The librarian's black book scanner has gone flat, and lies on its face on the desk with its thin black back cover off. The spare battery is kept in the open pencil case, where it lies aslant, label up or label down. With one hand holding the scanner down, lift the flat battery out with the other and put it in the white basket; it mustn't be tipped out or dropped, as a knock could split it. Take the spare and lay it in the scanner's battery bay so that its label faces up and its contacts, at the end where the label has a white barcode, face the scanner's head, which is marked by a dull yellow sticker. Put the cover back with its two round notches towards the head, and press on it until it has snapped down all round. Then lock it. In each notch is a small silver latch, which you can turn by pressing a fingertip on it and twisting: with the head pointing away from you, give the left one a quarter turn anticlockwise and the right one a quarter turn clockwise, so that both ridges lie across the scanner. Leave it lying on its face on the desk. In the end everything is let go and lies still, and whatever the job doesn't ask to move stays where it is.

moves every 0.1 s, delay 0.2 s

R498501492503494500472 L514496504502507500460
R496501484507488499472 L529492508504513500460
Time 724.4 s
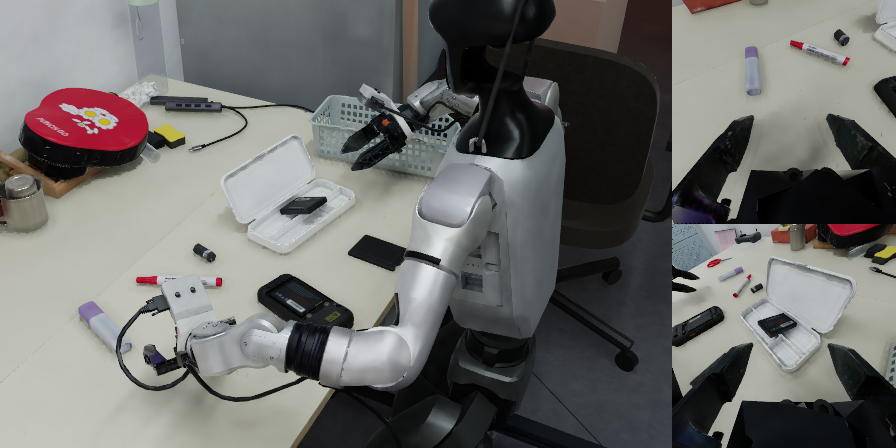C535 R505687561418549471479521596083e584664551 L448696458459558570587502550083e516665419

R496501483507487499485 L528489509504513501460
R496501482508486499500 L528486511505514502461
R495502480509485499500 L532487512506517501473
R496501483508487500500 L528490510505514501489
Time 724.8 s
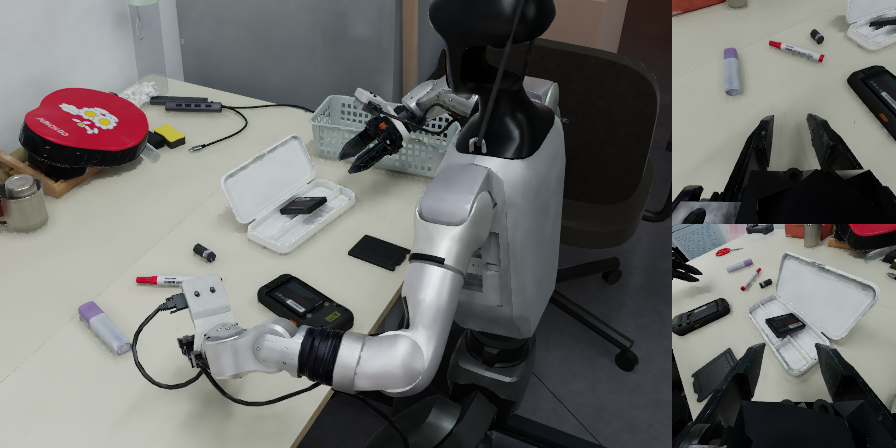C535 R504687557422551465469515594055e583663553 L456695460468556576592499539029e519665417

R496502482508486499500 L529492510505514501500
R496502480508485499500 L534494511506516501500
R496501483507487499500 L529495510505514501500
R497502482508487499500 L530495510505514501500
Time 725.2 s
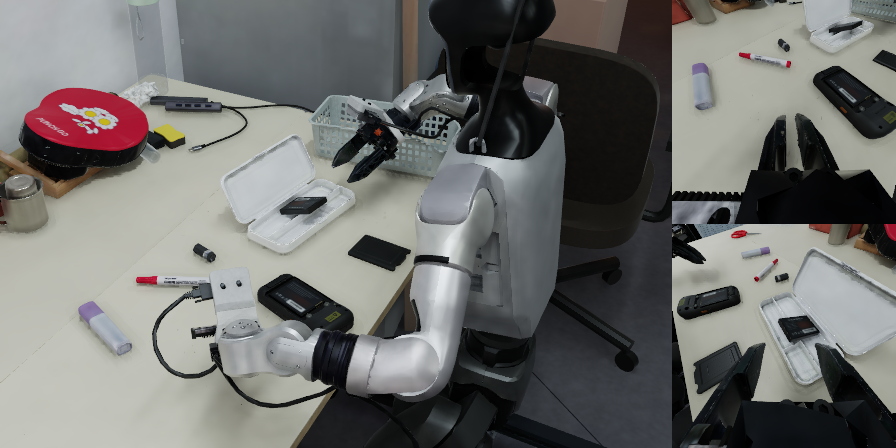C535 R502687550429556457451506587055e580662554 L468693464485551585598497519011e524664415

R496502481509485499500 L535496511506516501500
R497502484508487499500 L531497509505514500500
R498503483508486499500 L532498510505515500500
R497503481509485499500 L537500511505517499500
